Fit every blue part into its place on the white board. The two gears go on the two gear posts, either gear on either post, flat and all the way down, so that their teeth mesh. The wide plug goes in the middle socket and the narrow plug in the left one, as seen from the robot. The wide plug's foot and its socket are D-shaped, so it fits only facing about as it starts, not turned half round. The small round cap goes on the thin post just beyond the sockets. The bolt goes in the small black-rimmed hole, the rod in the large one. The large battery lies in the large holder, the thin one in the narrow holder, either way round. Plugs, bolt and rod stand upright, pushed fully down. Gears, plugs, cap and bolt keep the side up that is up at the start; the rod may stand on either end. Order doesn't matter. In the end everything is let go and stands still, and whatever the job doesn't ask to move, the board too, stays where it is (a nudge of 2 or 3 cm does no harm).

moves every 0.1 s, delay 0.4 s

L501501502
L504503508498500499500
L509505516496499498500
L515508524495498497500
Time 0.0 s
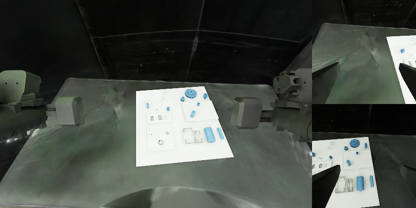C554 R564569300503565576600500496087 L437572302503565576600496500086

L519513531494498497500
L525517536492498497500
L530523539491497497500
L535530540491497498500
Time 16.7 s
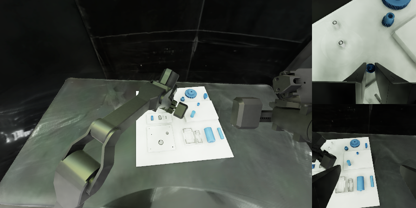C554 R564569300503565576600500496086 L514629341528584545586499449010

L471496498500495501500
L455495495500493500500
L460497495500493500500
L481498497500497500500
L497499498
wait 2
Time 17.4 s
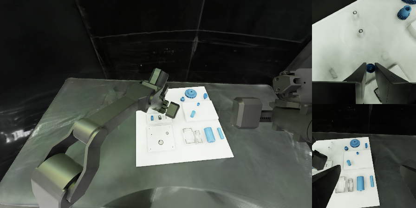C554 R564569300503565576600500496086 L503628340525585547589499454010

hold
hold
hold
hold
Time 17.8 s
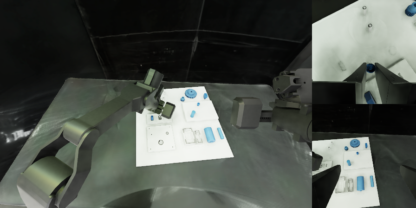C554 R564569300503565576600500496086 L500627339524585547590499456010

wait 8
L500502500
L500504500
L499504500
L499505500
L500505500
L500506500
L500506500
L500506500
L500504500
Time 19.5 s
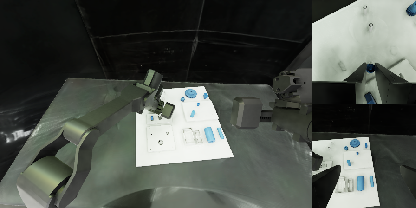C554 R564569300503565576600500496086 L500628339525584548590499456010

L501502500
hold
hold
hold
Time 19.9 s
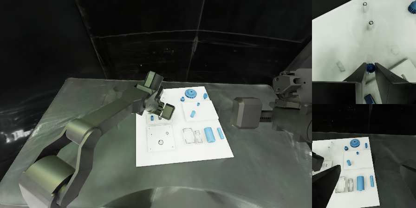C554 R564569300503565576600500496086 L500630339525584548590499456010

L500501500500500500512
L499501500500500500512
L500500500500500500507
hold
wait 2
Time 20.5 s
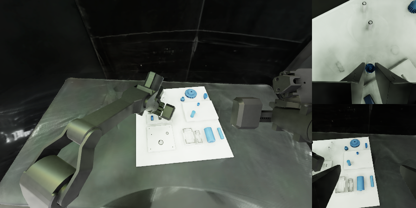C554 R564569300503565576600500496086 L500630339525584548590499456014

hold
L499495498
L498489497
L498486496
L498484497
L499486497
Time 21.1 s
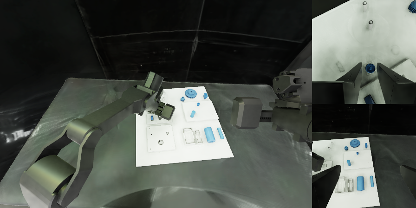C554 R564569300503565576600500496086 L500630339525585547590499456021

L499492499
L500497500
hold
hold
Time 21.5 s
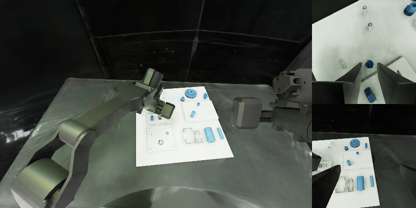C554 R564569300503565576600500496086 L499625338525585547590499456021

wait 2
L497495500
L487487499501497500500
L475473498502495499500
L462461496504493498500
L451453491505491497500
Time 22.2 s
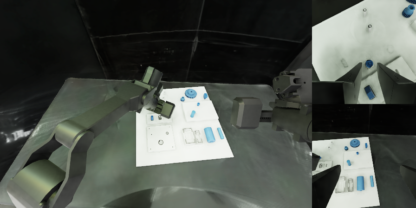C554 R564569300503565576600500496086 L499624338525585547590499456021

L444449484506489497500
L440446478507488497500
L438448470507488497500
L439452464507488497500
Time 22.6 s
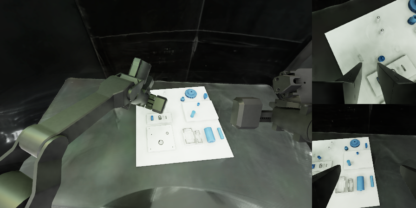C554 R564569300503565576600500496086 L488612337522582553593499462021

L442457460507488498500
L449465457507489498500
L456472457507489498500
L464479461506490499500
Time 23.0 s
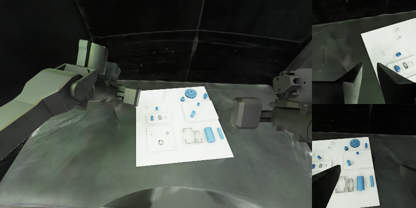C554 R564569300503565576600500496086 L464590328516575564597498478021

L472484466505492499500
L481490474504494499500
L489495485502497499500
L496499494
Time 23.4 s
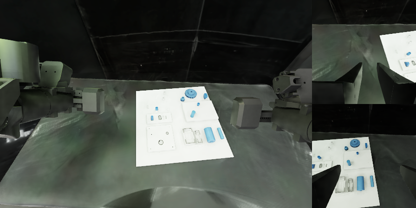C554 R564569300503565576600500496086 L444577311507568573600497493021

hold
hold
hold
hold
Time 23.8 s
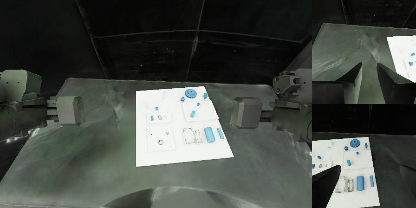C554 R564569300503565576600500496086 L437573302503565576600496500021

R498504504499499500500
R493516514495498500500
R486534528490496500500
R479550537486495500500
R473563539484493499500
R470572537482493499500
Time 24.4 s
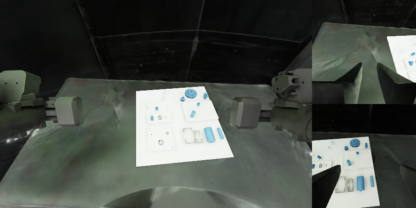C554 R563571301502566575600500497086 L437573302503565576600496500021

R469575530483493498500
R472571522484494498500
R477559513488495498500
R486537507493497499500
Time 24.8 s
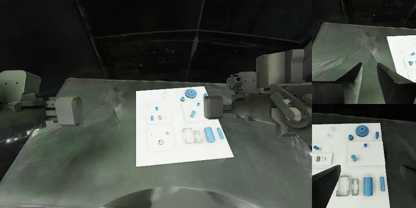C554 R554592316497580560600500505086 L437573302503565576600496500021

R494515503497499500500
R499502501
hold
hold
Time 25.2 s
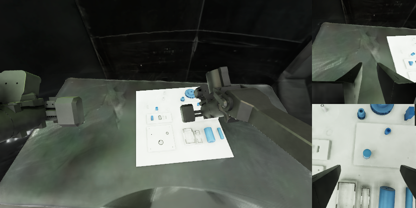C554 R544618323495590543599499514086 L437573302503565576600496500021

hold
R500504503500500500460
R499507506500500499460
R499509506500500500460
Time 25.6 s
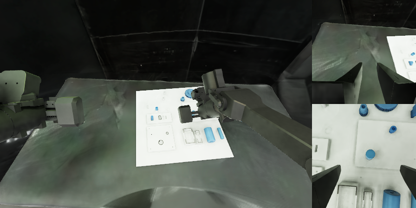C554 R543620324495591541599499514086 L437573302503565576600496500021

R498508506500500500481
R499507505
R499506505
R500505505
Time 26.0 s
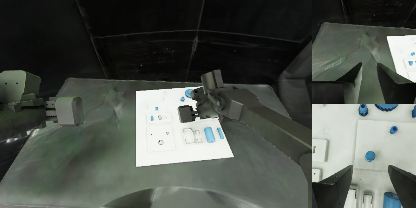C554 R543622325495591541599499514040 L437573302503565576600496500021

R499504504
R499505503
R500504503
R500503503
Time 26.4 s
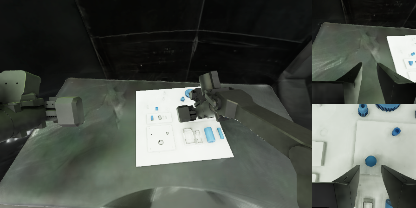C554 R543624327495591541599499514031 L437573302503565576600496500021

R499504503
R499503502
R499503501
R499503502
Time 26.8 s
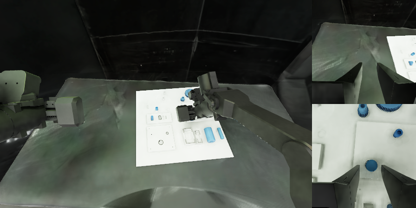C554 R543626329495591541599499514031 L437573302503565576600496500021

R500505502
R500505501
R500503502
R500505501
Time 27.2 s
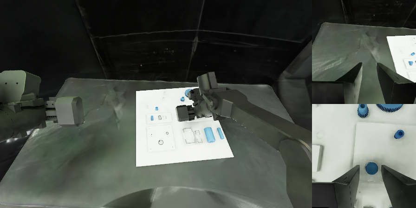C554 R543627329495591541599499514031 L437573302503565576600496500021

R499505502
R499503501
R499502500
hold
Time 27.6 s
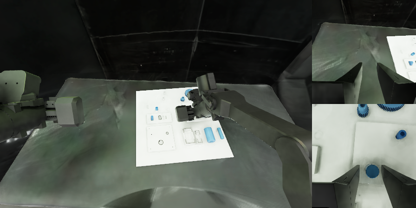C554 R543629330495591541599499514031 L437573302503565576600496500021

hold
hold
R500500499500500500479
R501500499500500499479
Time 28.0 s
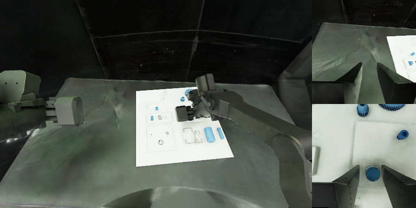C554 R542630331495591541599499514031 L437573302503565576600496500021

R500500500500500500491
hold
hold
hold
R500494500500499500507
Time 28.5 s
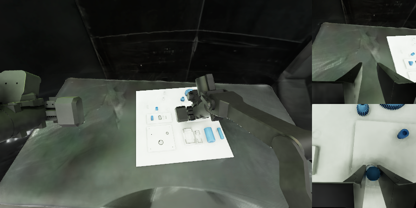C554 R542630330495591541599499514013 L437573302503565576600496500021

R500487500
R500485500
R500487500
R500494500
hold
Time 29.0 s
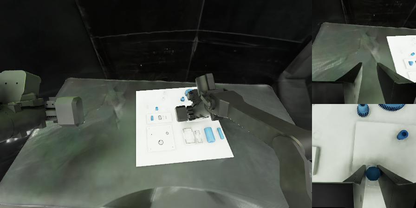C554 R542629331495591541599499514014 L437573302503565576600496500021

hold
hold
hold
R490501494499498500500
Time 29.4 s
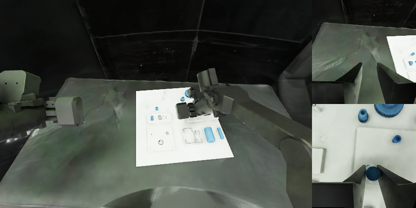C554 R542624331495591541599499514014 L437573302503565576600496500021

R465501479499491500500
R436501460500483500500
R422503442500477500500
R427505434500477500500
R442505438500480500500
R466502458500487500500
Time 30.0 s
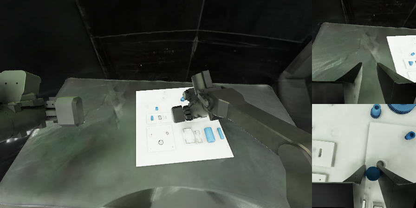C554 R534625325492591540598499522014 L437573302503565576600496500021

R487500483500494500500
R499500497
hold
hold
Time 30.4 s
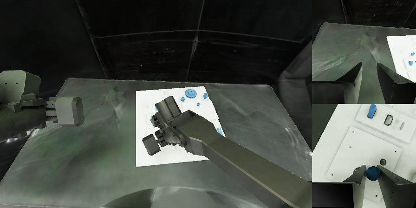C554 R507626302480591536587499550014 L437573302503565576600496500021

hold
hold
R499501501
R498503500
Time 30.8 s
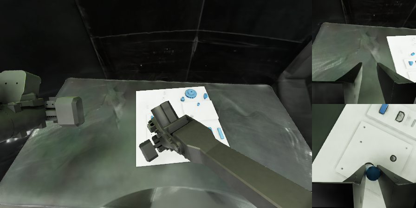C554 R505626300480591535586499552014 L437573302503565576600496500021

R499503500
R500503500
R501504500
R501506500
R501507500
R500505500
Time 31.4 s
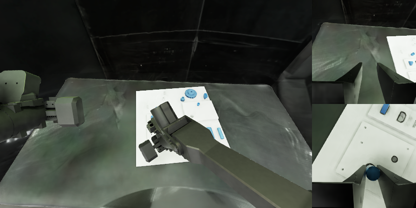C554 R505627300479591536585499552014 L437573302503565576600496500021

R500505501
R500506500
R501505500
R501503500
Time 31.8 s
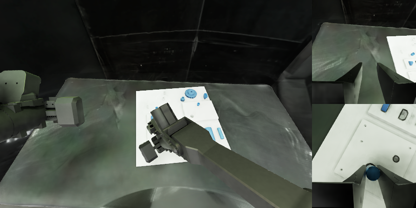C554 R505628300479591536585499552014 L437573302503565576600496500021

hold
hold
hold
hold
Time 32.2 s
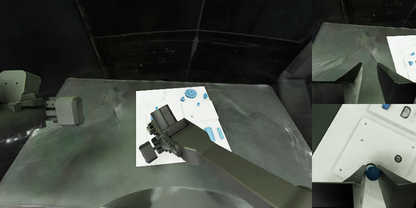C554 R505630300479591536585499552014 L437573302503565576600496500021

R500501500500500500514
R499500500501500501513
R500500500500500501507
hold
R499498500
hold
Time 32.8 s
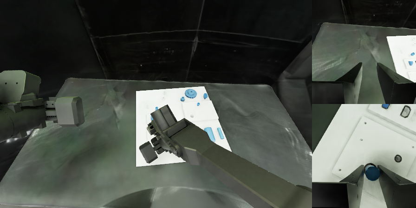C554 R505630300479591536585499552024 L437573302503565576600496500021

hold
R501495499
R501488498
R501485497
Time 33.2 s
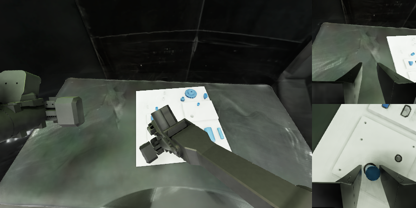C554 R505630300479591536585499552025 L437573302503565576600496500021

R502485497
R501485497
R502485498
R501487497
R501493499
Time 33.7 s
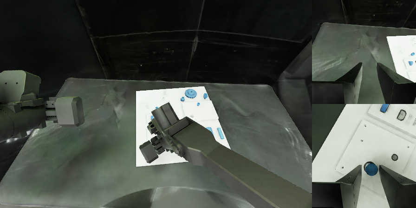C554 R505626299479591536585499552025 L437573302503565576600496500021

R500497500
hold
hold
R504500508500502500500
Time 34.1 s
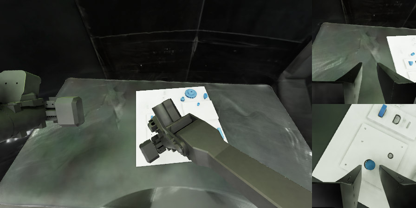C554 R506621298479591536585499552025 L437573302503565576600496500021

R515499527500507500500
R531499551500514500500
R550501569500520499500
R566503576500522499500
R577507572500523500500
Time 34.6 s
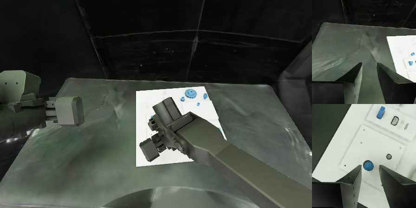C554 R507620300479591536586499550025 L437573302503565576600496500021

R579508561501521500500
R570509544500517500500
R544506525500511500500
R518503510500504500500
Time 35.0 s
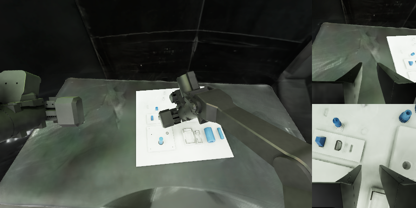C554 R529621326490591540597499525025 L437573302503565576600496500021

R503501502
hold
hold
hold
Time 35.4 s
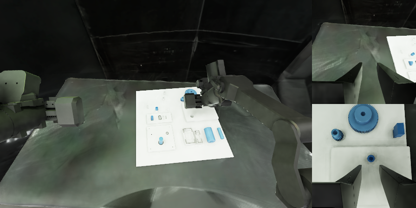C554 R553625341499591541600499505025 L437573302503565576600496500021

R500502502
R499503504
R499504505
R499504504
R499503504
R499504504
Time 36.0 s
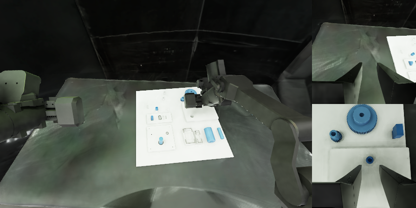C554 R553625342499591541600499505025 L437573302503565576600496500021

R500503504
R500503503
R500504502
R500505502
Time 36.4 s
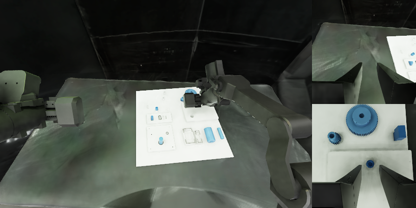C554 R553627344499591541600499505025 L437573302503565576600496500021

R500505502
R500504502
R500503502
R500504503
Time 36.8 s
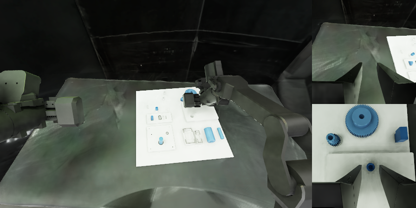C554 R553628345499591541600499505025 L437573302503565576600496500021

R500503501
R500501501
hold
hold
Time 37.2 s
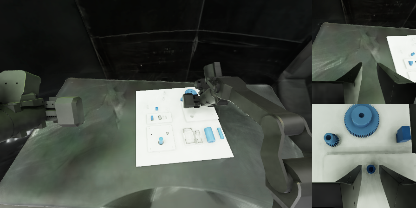C554 R553630345499591541600499505025 L437573302503565576600496500021

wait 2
R500500500500500500483
R500500500500500500483
R500500500500500500494
hold
